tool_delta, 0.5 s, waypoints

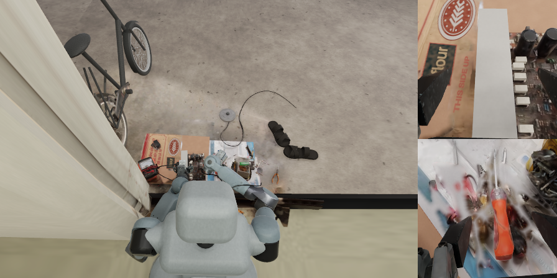R 126 1369 673, 26 88 39, 79 4 -61, 67. L -134 1333 656, -4 64 77, 100 0 6, 86. Camera 1451, 2 84 54, 100 -3 0

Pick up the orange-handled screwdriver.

R484502549500500501487 L501500500500500500499
